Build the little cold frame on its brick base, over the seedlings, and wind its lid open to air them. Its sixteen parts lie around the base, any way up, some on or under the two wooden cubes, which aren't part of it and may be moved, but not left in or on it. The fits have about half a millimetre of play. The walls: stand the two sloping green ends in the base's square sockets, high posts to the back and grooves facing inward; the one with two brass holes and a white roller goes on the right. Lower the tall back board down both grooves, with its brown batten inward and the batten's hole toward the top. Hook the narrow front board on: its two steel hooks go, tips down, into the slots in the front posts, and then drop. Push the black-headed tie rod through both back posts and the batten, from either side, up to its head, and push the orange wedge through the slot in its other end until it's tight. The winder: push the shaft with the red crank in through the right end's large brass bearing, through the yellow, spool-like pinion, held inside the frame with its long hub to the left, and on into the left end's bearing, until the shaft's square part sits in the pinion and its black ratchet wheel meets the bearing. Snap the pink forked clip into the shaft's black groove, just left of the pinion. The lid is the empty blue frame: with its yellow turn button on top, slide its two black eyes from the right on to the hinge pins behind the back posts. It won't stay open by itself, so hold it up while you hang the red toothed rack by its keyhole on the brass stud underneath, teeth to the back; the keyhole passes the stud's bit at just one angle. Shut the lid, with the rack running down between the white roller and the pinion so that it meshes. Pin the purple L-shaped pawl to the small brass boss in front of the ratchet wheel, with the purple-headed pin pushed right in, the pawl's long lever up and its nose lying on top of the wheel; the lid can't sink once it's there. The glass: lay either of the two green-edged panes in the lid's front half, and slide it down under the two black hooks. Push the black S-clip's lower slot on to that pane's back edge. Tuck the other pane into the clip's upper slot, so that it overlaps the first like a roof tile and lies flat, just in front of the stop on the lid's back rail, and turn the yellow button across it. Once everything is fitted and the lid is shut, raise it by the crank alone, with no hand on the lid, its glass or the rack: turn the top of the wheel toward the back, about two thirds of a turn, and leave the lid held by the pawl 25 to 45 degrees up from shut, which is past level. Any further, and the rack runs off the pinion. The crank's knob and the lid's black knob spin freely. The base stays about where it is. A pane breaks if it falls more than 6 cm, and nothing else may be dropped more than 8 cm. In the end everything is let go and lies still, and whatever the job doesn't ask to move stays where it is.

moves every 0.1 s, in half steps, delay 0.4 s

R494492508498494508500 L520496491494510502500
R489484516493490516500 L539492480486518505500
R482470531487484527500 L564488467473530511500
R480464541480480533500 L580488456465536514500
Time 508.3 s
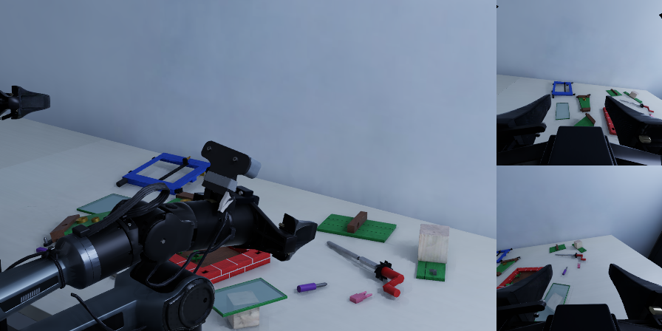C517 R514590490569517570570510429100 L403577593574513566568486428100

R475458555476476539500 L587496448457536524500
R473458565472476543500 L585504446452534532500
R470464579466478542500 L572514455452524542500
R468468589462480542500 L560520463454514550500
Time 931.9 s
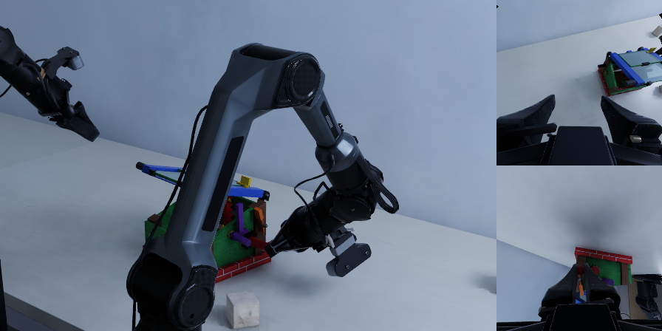C517 R515627550458565563428518433012 L426591596561573530546498411085

R498508496
R498508496
R498508496
R498508496
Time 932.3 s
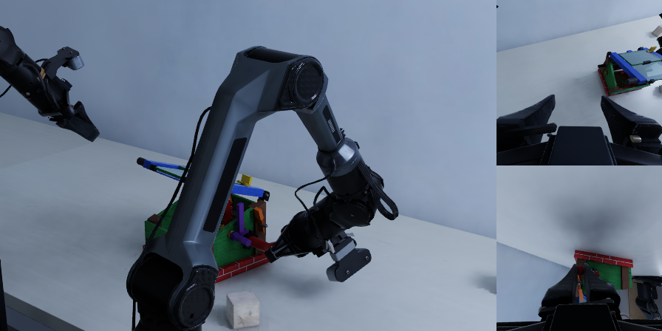C517 R515629550458565563428518433012 L426591596561573530546498411085

R498506498
R500504498
hold
hold
hold
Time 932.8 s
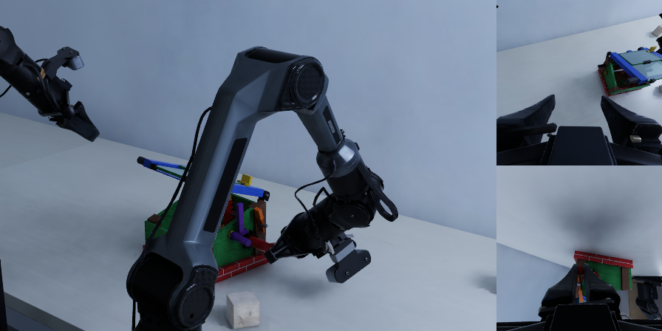C517 R515630550458565563428518433012 L426591596561573530546498411085

hold
R500494500
R500488502
R500482502
R500474502
R500470500
R498470500
R498474500
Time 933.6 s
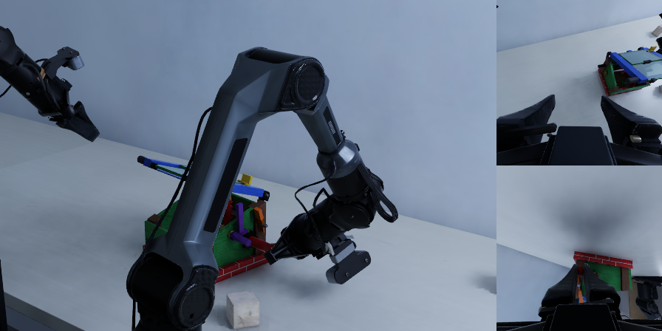C517 R515630550458565563428517433012 L426591596561573530546498411085

R498480500
R498484500
R498486500
R498486500
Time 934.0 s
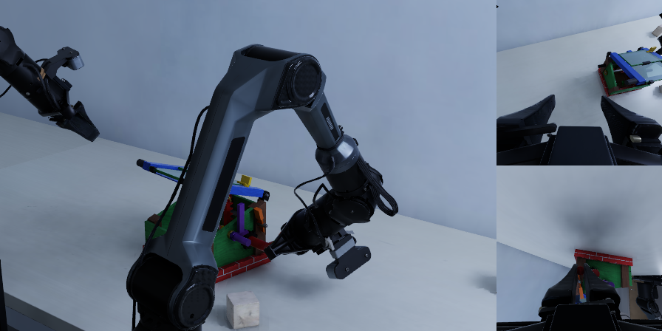C517 R515628550458566563428518433012 L426591596561573530546498411085

R498484500
R498486500
R498492500
R500496502
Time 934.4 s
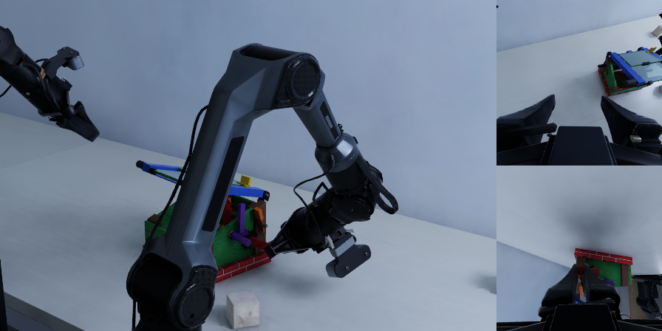C517 R515628550458566563428518433012 L426591596561573530546498411085

hold
hold
hold
hold
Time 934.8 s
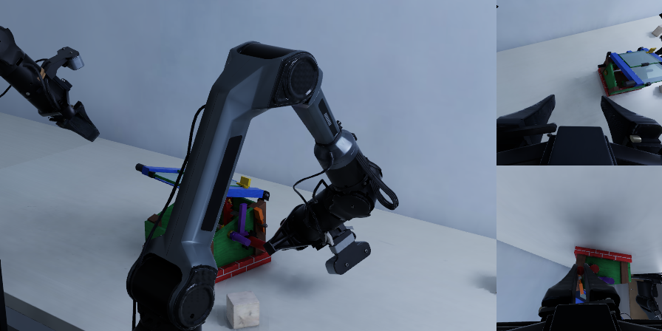C517 R515626549458566562428517433012 L426591596561573530546498411085

R498498502
hold
R500496500
R502496498
R506490490500500500529
R509484486500500500529
R517472475500500500531
R528464467500502498513
R532462465500504498505
R532462467
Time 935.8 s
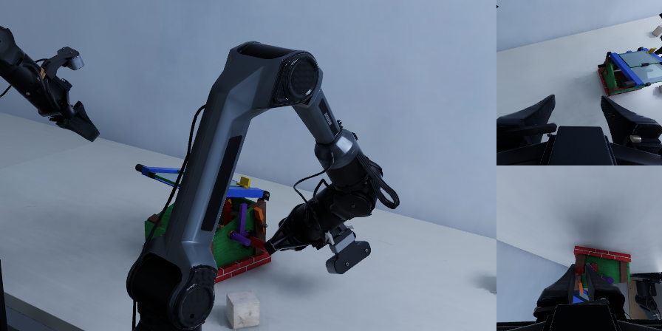C517 R515626549457566562429517432028 L426591596561573530546498411085

R525470477
R521476485
R514484493
R512490499
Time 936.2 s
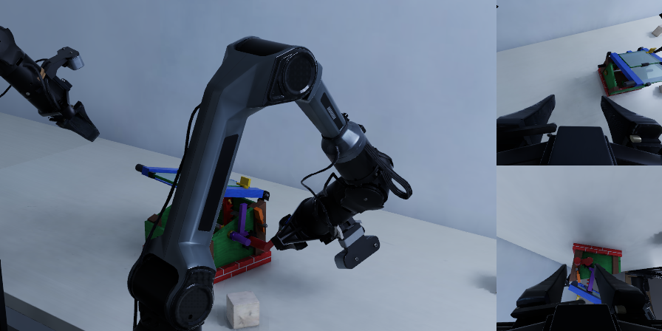C517 R517621543456566561429516432049 L426591596561573530546498411085

R510492500
R510494502
R510494502
R510494502
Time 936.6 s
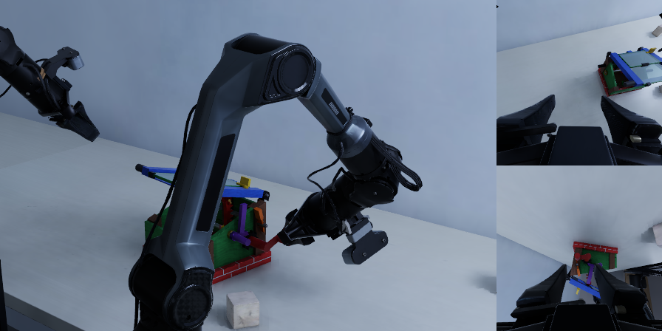C517 R519618540456566561429516432049 L426591596561573530546498411085

R508494502
R506496502
R506498502
R504500502
hold
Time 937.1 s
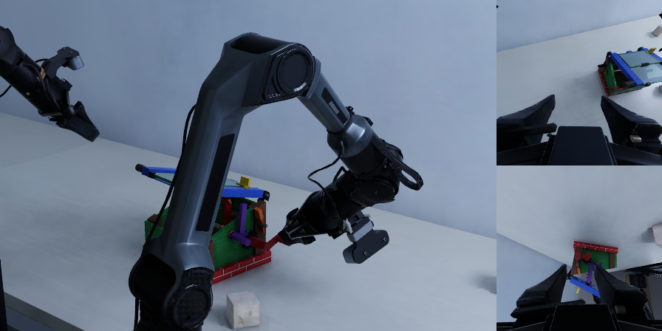C517 R520618540457566561429517432049 L426591596561573530546498411085

hold
hold
hold
hold
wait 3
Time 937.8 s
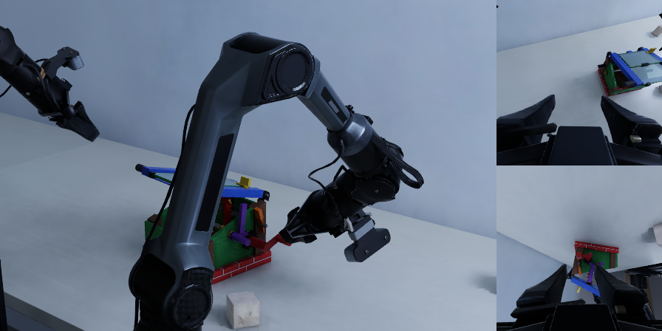C517 R520617540457566562428517432049 L426591596561573530546498411085

hold
hold
hold
hold
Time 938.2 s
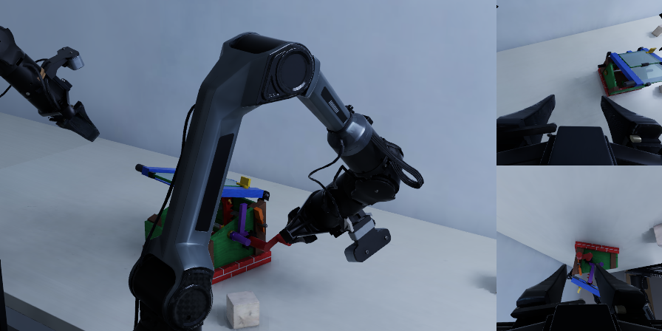C517 R520617541458566562428517432049 L426591596561573530546498411085

hold
